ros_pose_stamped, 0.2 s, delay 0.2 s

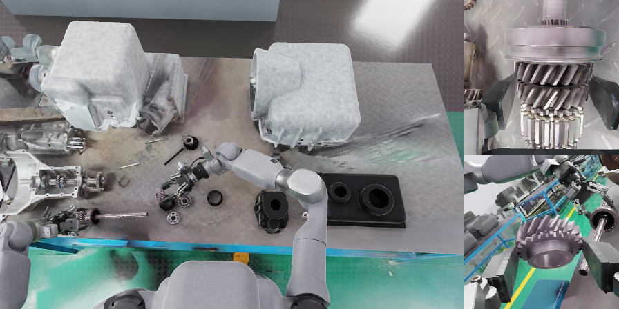R 356 248 202, -58 81 -5, 75 51 -42, 60. L 300 580 47, 40 -30 -86, -91 -11 -39, 64. Camera 77 -33 1231, 41 2 -91, 4 -100 -1
right_pose: {position: {x: 0.3564, y: 0.2481, z: 0.2023}, orientation: {x: -0.464, y: -0.556, z: -0.175, w: 0.667}}
right_gripper: {position: 0.0595}
left_pose: {position: {x: 0.2998, y: 0.5795, z: 0.0469}, orientation: {x: -0.698, y: 0.667, z: -0.258, w: 0.033}}
left_gripper: {position: 0.0638}

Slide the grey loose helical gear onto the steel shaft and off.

right_pose: {position: {x: 0.3574, y: 0.2482, z: 0.2019}, orientation: {x: -0.464, y: -0.554, z: -0.176, w: 0.669}}
right_gripper: {position: 0.0184}
left_pose: {position: {x: 0.3030, y: 0.6194, z: 0.0392}, orientation: {x: -0.703, y: 0.661, z: -0.260, w: 0.038}}
left_gripper: {position: 0.0222}
